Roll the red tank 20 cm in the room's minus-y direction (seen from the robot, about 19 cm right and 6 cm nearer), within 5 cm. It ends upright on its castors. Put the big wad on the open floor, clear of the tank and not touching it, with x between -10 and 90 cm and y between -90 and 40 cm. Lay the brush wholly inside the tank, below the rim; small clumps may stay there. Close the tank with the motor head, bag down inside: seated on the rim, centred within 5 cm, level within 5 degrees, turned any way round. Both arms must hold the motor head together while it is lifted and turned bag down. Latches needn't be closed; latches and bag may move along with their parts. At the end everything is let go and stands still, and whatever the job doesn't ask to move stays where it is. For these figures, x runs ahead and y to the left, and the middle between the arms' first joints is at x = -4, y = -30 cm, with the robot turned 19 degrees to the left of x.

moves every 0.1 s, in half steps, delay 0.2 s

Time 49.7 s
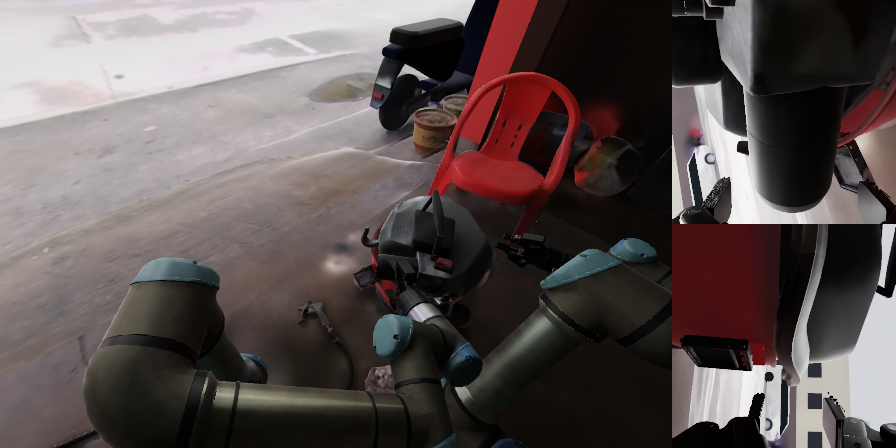C546 R638678408416498554501400497044 L538666365475539589496591459088

L501498489
hold
R500504500
hold
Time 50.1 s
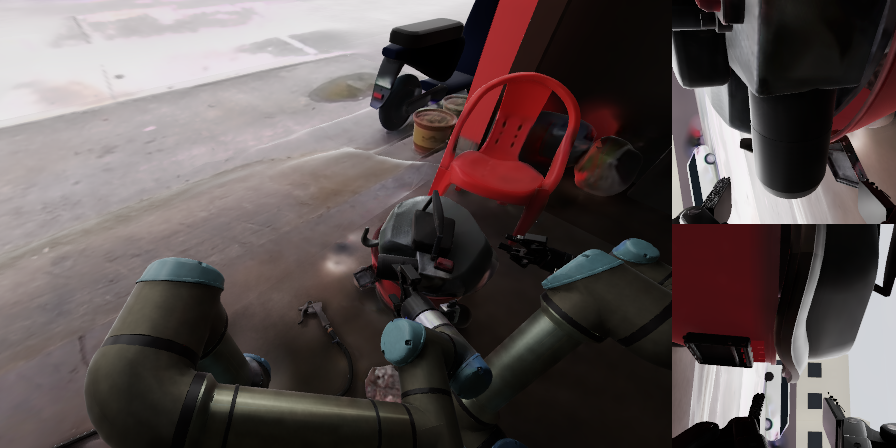C546 R639678407416498554501400498044 L539664361475539589496591459088

hold
hold
hold
hold
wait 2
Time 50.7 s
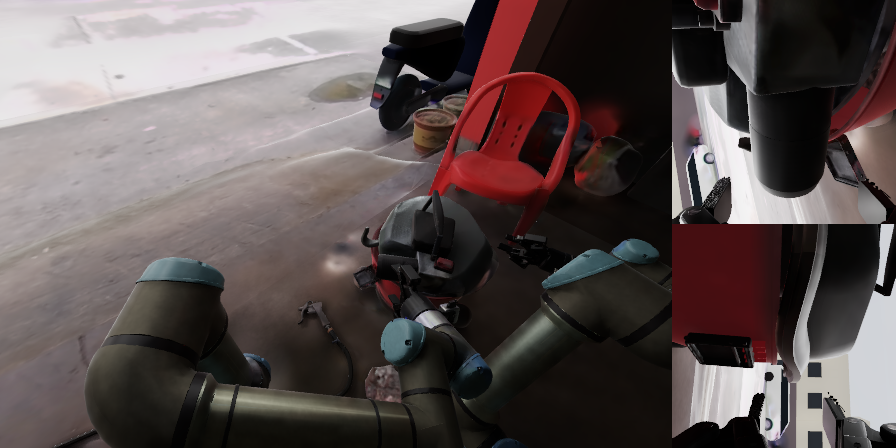C546 R639678407416498554501400498044 L539665361475539588496591458088

hold
hold
hold
hold
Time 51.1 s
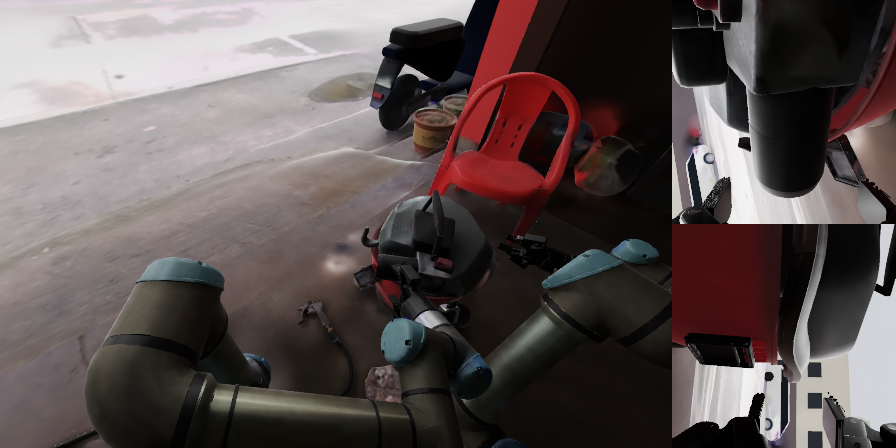C546 R639678407416498554501400498044 L539665361475540588496591458088

hold
hold
hold
hold
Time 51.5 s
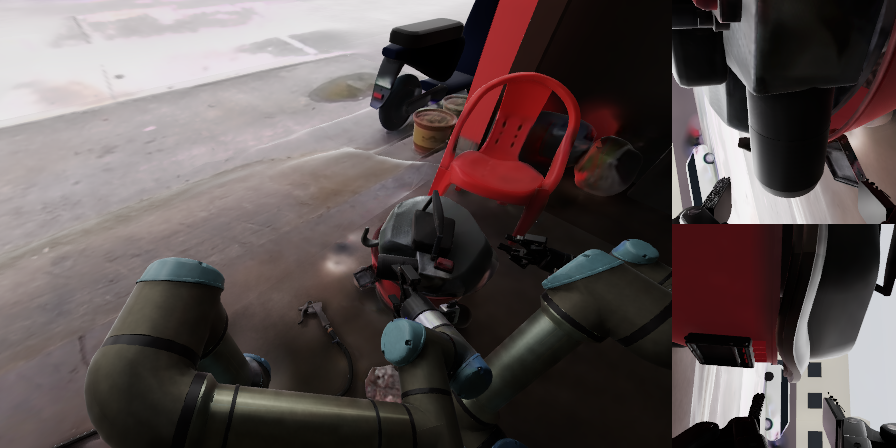C546 R639678407416498554501400498044 L539665360475540588496591458088

done
